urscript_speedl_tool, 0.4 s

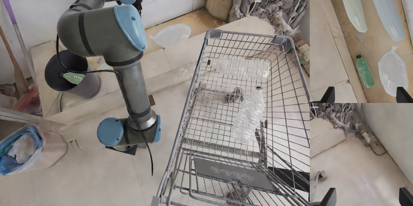R 800 516 201, 11 88 46, 98 -1 -21, 88. L -179 864 749, 2 100 -2, -2 2 100, 87. Camera 1360, -11 96 26, 99 11 0

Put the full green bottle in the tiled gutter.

speedl(in_tool([0.000, 0.000, 0.000, 0.00, 0.00, 0.00]), a=5) # right
rq_move(0) # right
speedl(in_tool([0.062, -0.027, -0.108, -0.18, 0.08, 0.17]), a=5) # left
rq_move(1) # left
